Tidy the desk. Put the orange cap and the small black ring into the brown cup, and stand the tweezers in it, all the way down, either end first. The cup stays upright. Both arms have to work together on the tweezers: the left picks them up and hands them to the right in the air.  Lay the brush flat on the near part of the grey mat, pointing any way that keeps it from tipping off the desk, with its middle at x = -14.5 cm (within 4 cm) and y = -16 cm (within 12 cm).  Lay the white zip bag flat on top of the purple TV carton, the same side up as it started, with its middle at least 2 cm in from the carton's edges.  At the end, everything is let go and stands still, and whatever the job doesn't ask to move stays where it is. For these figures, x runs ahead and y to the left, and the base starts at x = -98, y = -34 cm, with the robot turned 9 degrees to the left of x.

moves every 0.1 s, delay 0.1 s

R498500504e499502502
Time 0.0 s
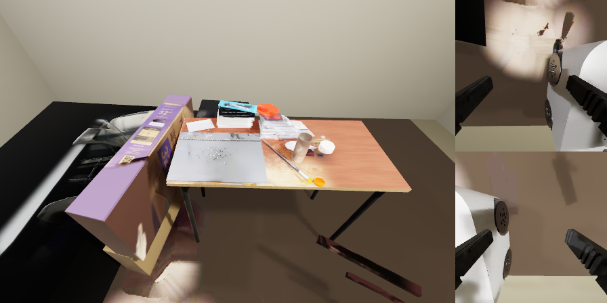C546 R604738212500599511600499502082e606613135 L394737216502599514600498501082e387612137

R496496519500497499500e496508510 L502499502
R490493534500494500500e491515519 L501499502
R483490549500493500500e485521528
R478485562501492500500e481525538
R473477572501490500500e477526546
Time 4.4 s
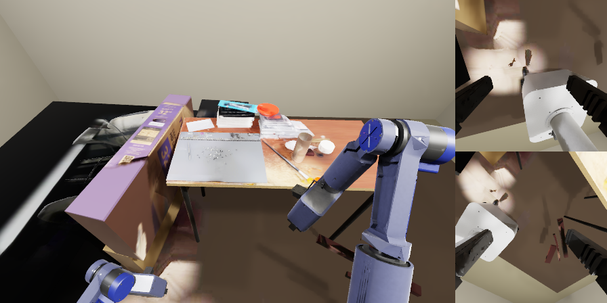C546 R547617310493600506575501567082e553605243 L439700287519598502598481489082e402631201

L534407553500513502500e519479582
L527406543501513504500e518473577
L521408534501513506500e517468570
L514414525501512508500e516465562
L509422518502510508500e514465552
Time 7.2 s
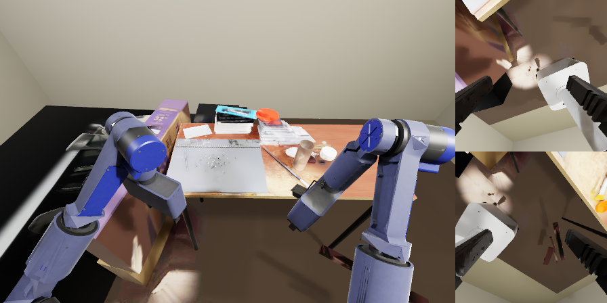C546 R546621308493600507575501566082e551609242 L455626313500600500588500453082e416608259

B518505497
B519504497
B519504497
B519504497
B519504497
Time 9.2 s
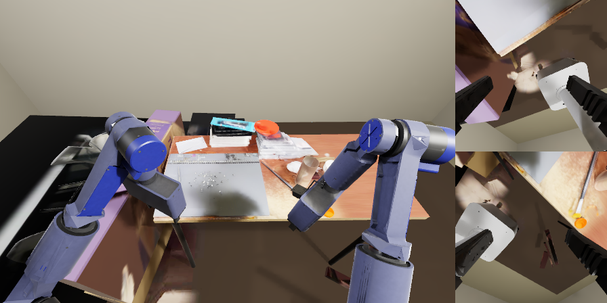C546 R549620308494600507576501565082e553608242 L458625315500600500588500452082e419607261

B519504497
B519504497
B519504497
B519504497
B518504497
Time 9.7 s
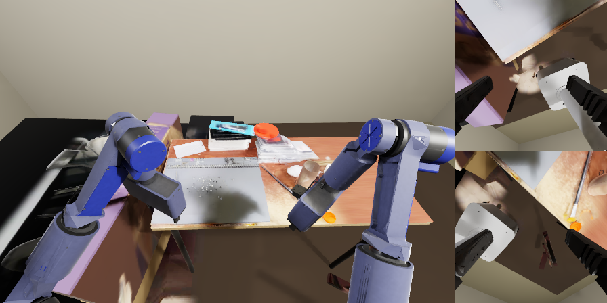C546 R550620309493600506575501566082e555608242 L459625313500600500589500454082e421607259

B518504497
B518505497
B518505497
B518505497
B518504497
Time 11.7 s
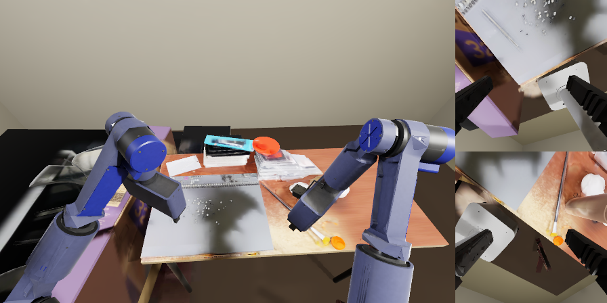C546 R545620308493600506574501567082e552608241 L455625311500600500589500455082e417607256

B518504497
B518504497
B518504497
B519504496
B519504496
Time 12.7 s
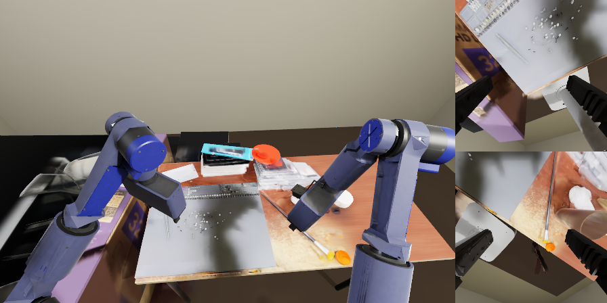C546 R549619305493600507575501566082e554607238 L458624309500600500589500454082e420606255

B518504497
B518504497
B518504496
B519504496
B519504497
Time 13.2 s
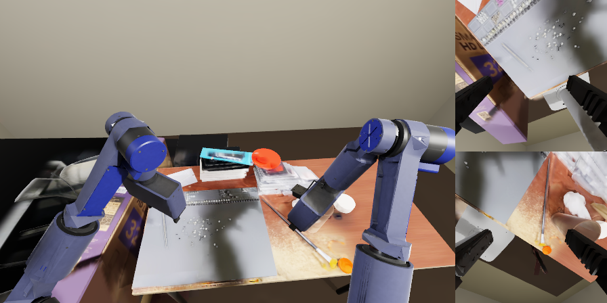C546 R548622309493600507576501565082e552610242 L457627314500600500588500453082e418609260

B519504497
B518504497
B518504497
B518504497
B518505497
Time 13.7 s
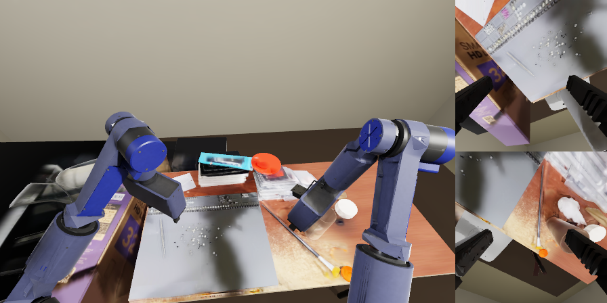C546 R548620310493600507575501566082e553608243 L457625314500600500589500454082e418607260

B518505497
B518505496
B519504496
B519504497
B514503498
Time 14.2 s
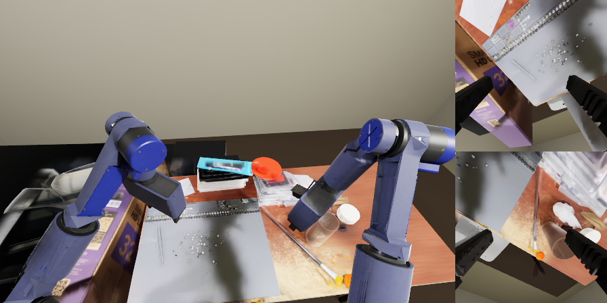C546 R552620312493600507575501566082e558608244 L462625316500600500589500453082e423607261

B509503499
hold
hold
hold
hold
R500501500500500500460
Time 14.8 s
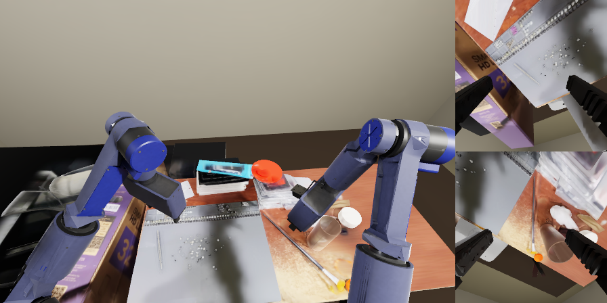C546 R551621309493600507575501566082e556609242 L460626314500600500588500453082e422608259

R500500500500500500460
R500500500500500500471
R500500501500500500488e494497498
R500500500500500500494e494497498
hold
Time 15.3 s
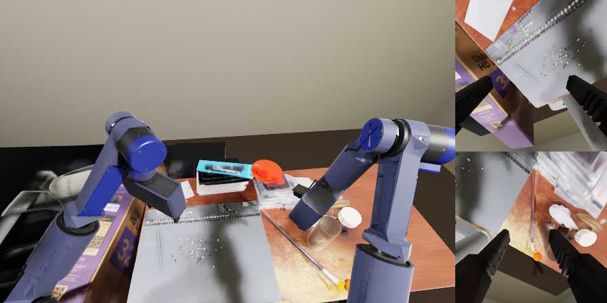C546 R552621309494600507576500566043e556609242 L460626314500600500588500453082e422608259

hold
hold
hold
R500521507499499498500e509507498
R499569517497499495500e532524492
R500609514494500494500e549535486
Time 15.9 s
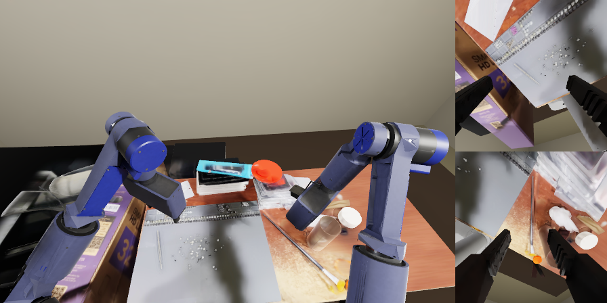C546 R551628312495600506575499566041e558611241 L460626314500600500588500453082e422608259

R503596502493500496500e542528486
R503544497496500499500e519512493
R501508499
hold
hold
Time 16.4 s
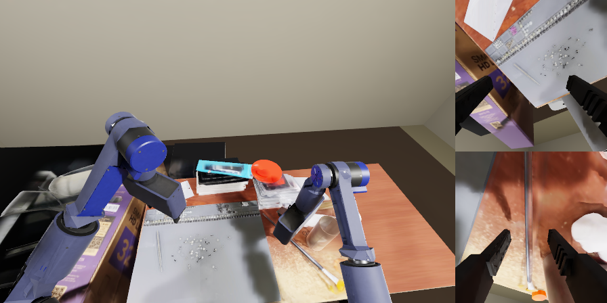C546 R552658313500600499576501565041e571620237 L460626314500600500588500453082e422608259

hold
R500505500e501502497
R499516499500498500500e502504493
R498519497e502505492
R498510497e501503495
R500502500
R500500500
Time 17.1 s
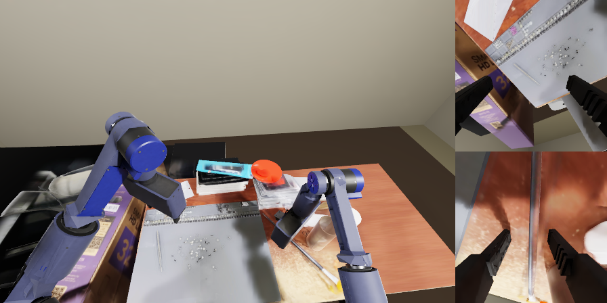C546 R551663313499600499574501567041e571621235 L460626314500600500588500453082e422608259

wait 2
R500500500500500500493
R500500500500499500493
R500500500500500500486
R500500500500500500486
R500500500500500500486
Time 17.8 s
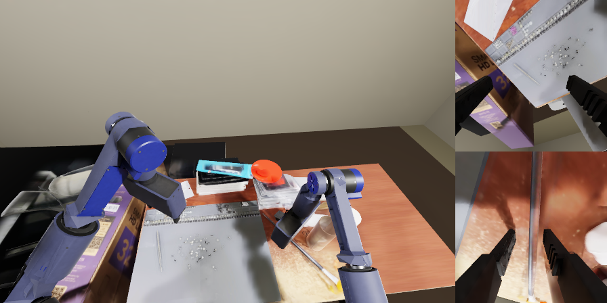C546 R551663313499600499574501567028e572621235 L460626314500600500588500453082e422608259

R500500500500500500486
R500500500500500500487
R500500500500500500490
R500500500500500500493
R500500500500500500494
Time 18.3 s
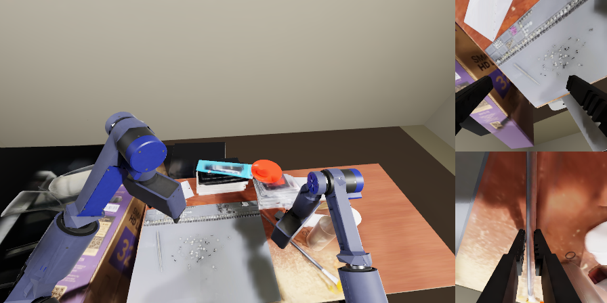C546 R551663313499600499574501567008e572621235 L460626314500600500588500453082e422608259

R500500500500500500495
R490485498501497500495e506498506
R475459488501492500493e517494519
R475456484500491500493e520492522
R490479491500495499493e511495512
R499496499
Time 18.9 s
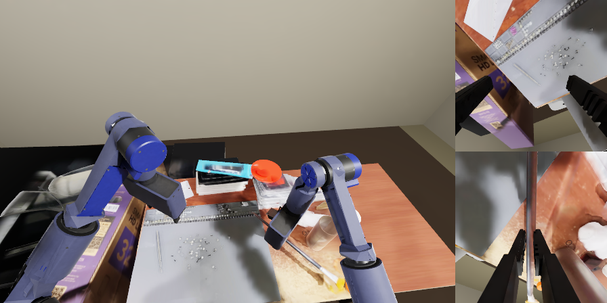C546 R543650308499600500568501573008e577619240 L460626314500600500588500453082e422608259

R500500501
R500499501
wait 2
R492501498500497501493e498500499
R469505490500489501493e492498499
R442508480499480501493e484495498
R423510468499472502493e478492498
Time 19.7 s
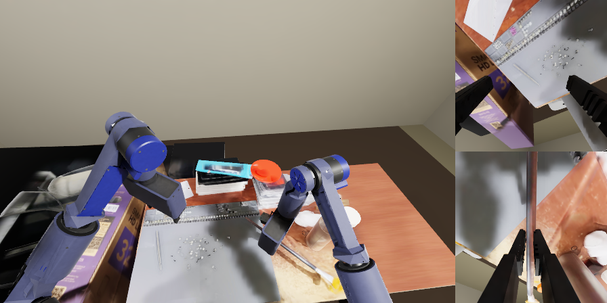C546 R534651305499600499559501581008e576618241 L460626314500600500588500453082e422608259

R414512458500467502493e476491497
R416513450501466501493e475490497
R425513447501468500493e475489497
R440513450501472499493e478489497
R458510460502478499493e484491498
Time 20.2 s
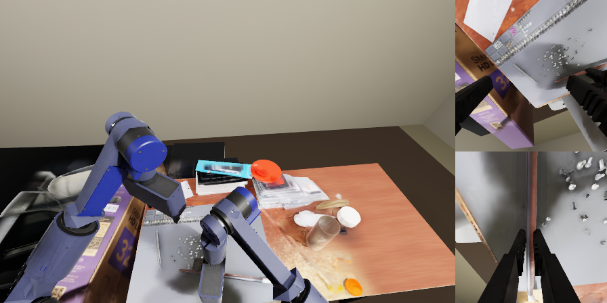C546 R490659279499600498500502600008e564614239 L460626314500600500588500453082e422608259

R476506476501487499493e490494499
R492502491500495499493e495497500
R498500499
hold
hold
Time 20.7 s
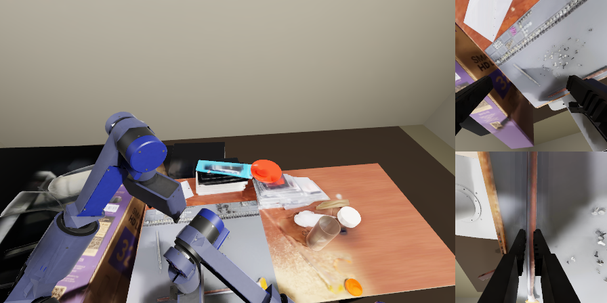C546 R484661273500600499489501599008e560612239 L460626314500600500588500453082e422608259

hold
R500499500500500500540
R500499500500500500540
R500500500500500500538
R500500500500500500522
R500500500500500500505
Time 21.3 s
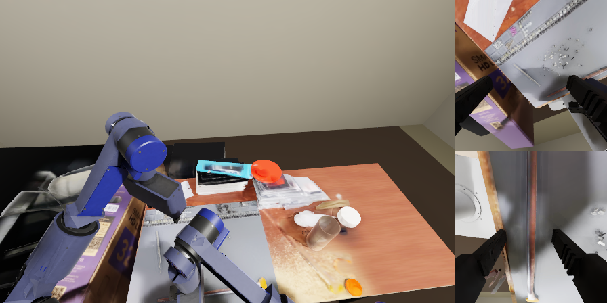C546 R484661273500600499489501599053e560612239 L460626314500600500588500453082e422608259

hold
hold
R505500501500502500500e504502500
R517499504499506501500e513507500
R534499507498511501500e526513501
R550498510497515501500e538518500
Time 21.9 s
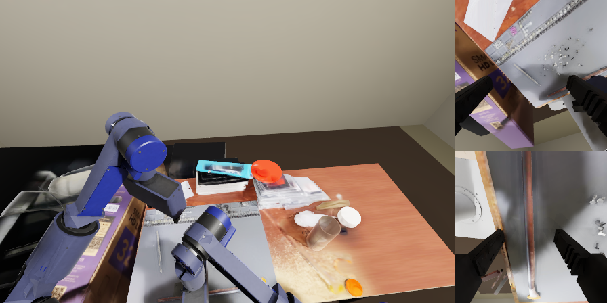C546 R488660275499600499495501600056e564614239 L460626314500600500588500453082e422608259

R563496511497517501500e546519499
R572494509498519501500e553519497
R577491506499519500500e556517495
R577489502500517498500e556513494
R572488499502515497500e552509494
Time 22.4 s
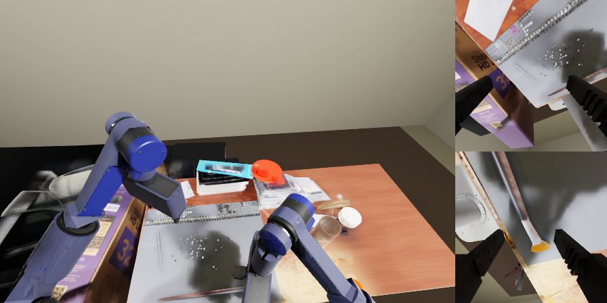C546 R523656278496600496527505596056e589623237 L460626314500600500588500453082e422608259

R562488497503513497500e546506493
R548490496502509498500e535503493
R529494496501505499500e521502496
R511498498e508500498
hold
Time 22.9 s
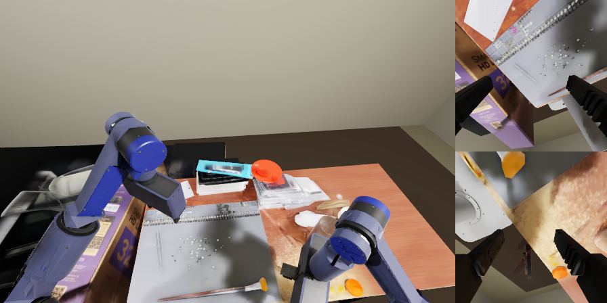C546 R548651276500600499544501590056e608625234 L460626314500600500588500453082e422608259

hold
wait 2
R512504501499504500500e510501496
R543513504498515501500e535504484
R578519506498526501500e562503471
R597516505500530500500e574497465
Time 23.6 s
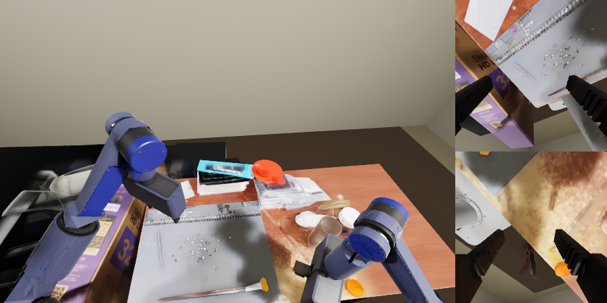C546 R565655277497600497562504578056e619626228 L460626314500600500588500453082e422608259

R591507503502526498500e569490467
R562501501502516497500e545490479
R526500500501506499500e518495492
R505500500
hold
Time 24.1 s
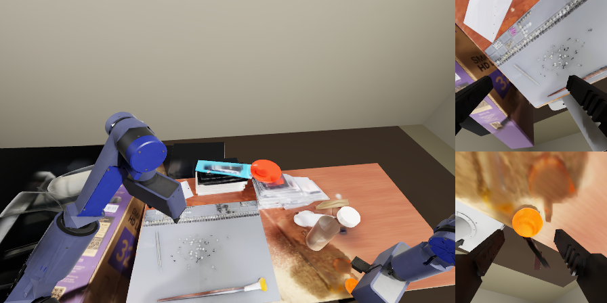C546 R592657278499600500580501560056e641623218 L460626314500600500588500453082e422608259

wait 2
R498506502e506495504
R495518504500499499500e518487508
R497520503e520484509
R500510501e511492504
hold
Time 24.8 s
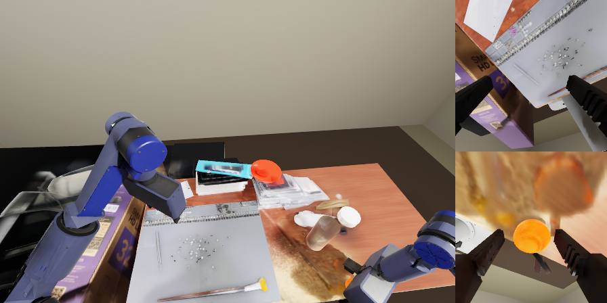C546 R590663278499600500580500560056e646619219 L460626314500600500588500453082e422608259

hold
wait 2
R500499500499500500494
R500499500499500500494
R499500500500500500489
R500500500500500500489
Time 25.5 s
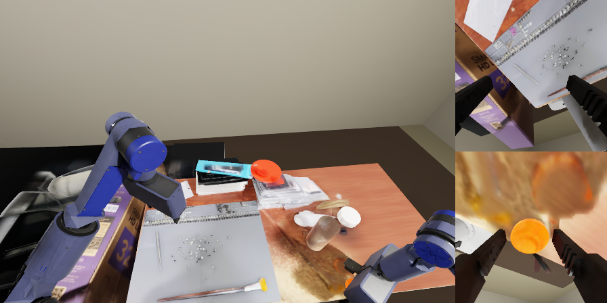C546 R590663279500600499580501560050e647619220 L460626314500600500588500453082e422608259

R500500500500500500489
R500500500500500500489
R500500500500500500489
R500500500500500500489
R500500500500500500489
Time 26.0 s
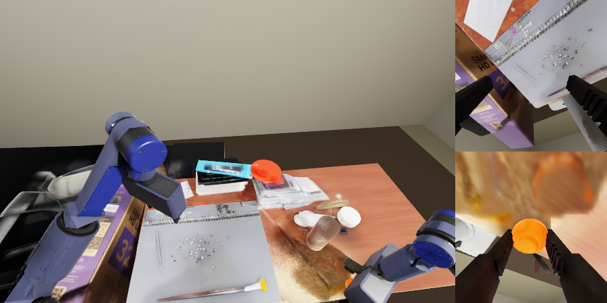C546 R590663278500600499580501560032e647619220 L460626314500600500588500453082e422608259

R500500500500500500489
R500500501500500500494
R499475514502501502494e497496515
R498420538506502506494e493484546
R500380548510500508504e489470568
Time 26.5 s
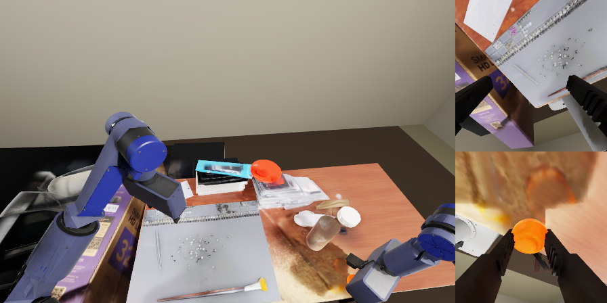C546 R590654283498600501581501559031e646617224 L460626314500600500588500453082e422608259

R502399534509498505500e491471556
R501455513504499502500e496485526
R499491503
hold
hold
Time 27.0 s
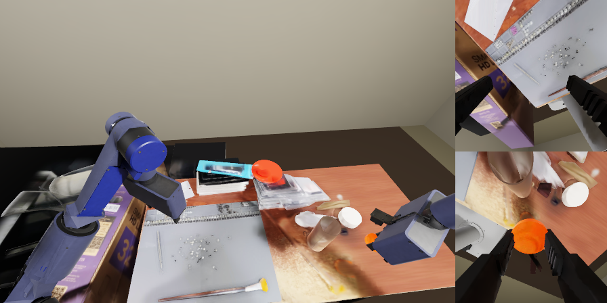C546 R591623294491599510580501560031e643609243 L460626314500600500588500453082e422608259

hold
R496502505e495500504
R483506516497501499500e479500515
R469510526494501498500e461498527
R461510529493500495500e452494532
R462508524494499493500e455490530
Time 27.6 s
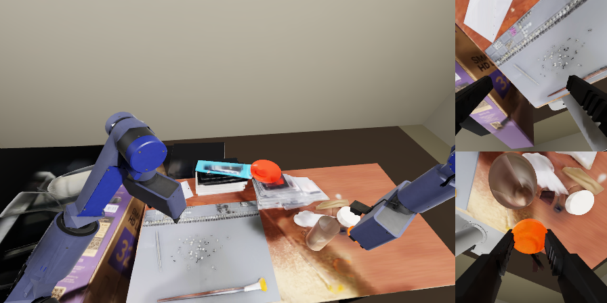C546 R580627304495600503581502559031e633608250 L460626314500600500588500453082e421608259

R473504515496498495500e469492520
R488501506e487497508
R497500501
hold
hold
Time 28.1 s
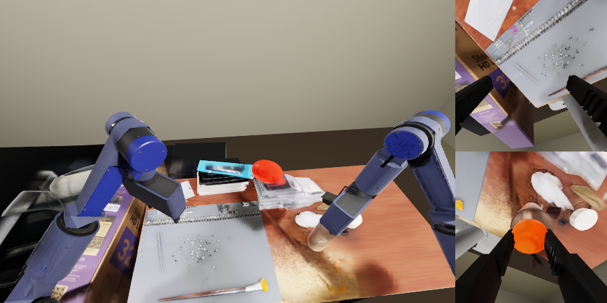C546 R573628307499600499580501560031e622606257 L460626314500600500588500453082e422608259

hold
R500500500500500500514
R500500500500500500514
R500500500500500500508e509494502
Re509494502
hold
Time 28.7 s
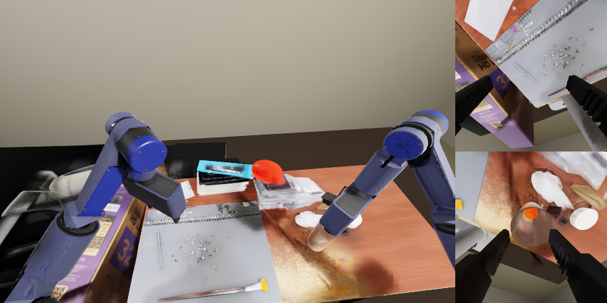C546 R573628307500600499580501560044e623605258 L460626314500600500588500453082e422608259

hold
hold
hold
hold
hold
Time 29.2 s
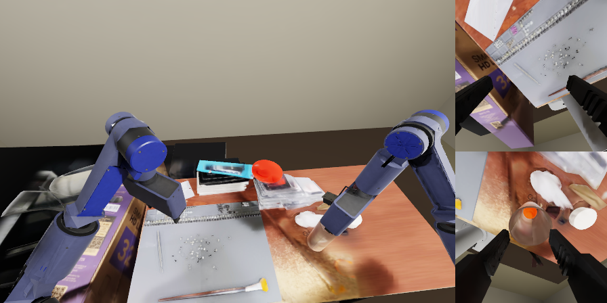C546 R573628307500600499580501561044e623604258 L460626314500600500588500453082e422608259

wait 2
R495498507e490499505
R481493520498498498500e465493515
R468488525496496496500e446487523
R471488518496496497500e454487518
R485493507e478493508
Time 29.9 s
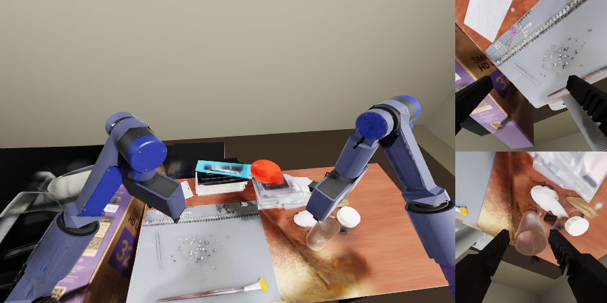C546 R565625315504600495577500564044e612601264 L460626314500600500588500453082e421608259

R496498501
hold
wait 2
R500509501499500499500e500502499
R500532503496500497500e498505496
R502556502493500495500e497509492
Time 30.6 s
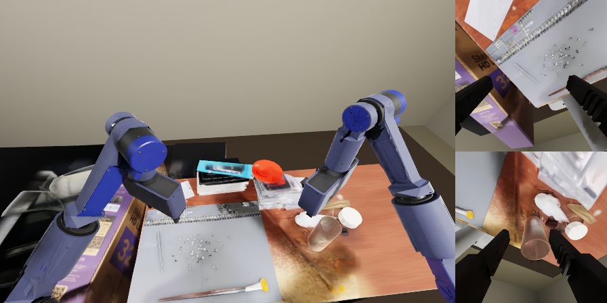C546 R563627317505600493577501564044e606600265 L460626314500600500588500453082e422608259

R506569498491500493500e497511490
R509566495492499493500e497510491
R507545494495499495500e498507494
R503518497498500498500e499503498
R501504499
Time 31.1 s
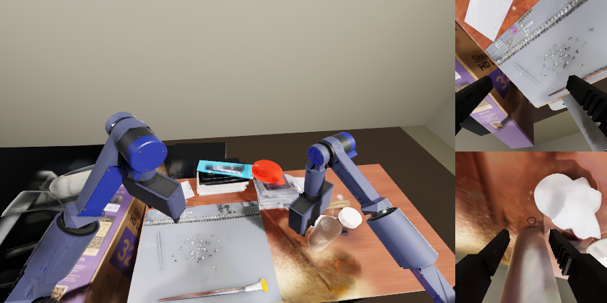C546 R567656315515597480577501564044e606605261 L460626314500600500588500453082e422608259

hold
hold
hold
R499499500500499500460
R500500500500500500460
R500500500500500500469
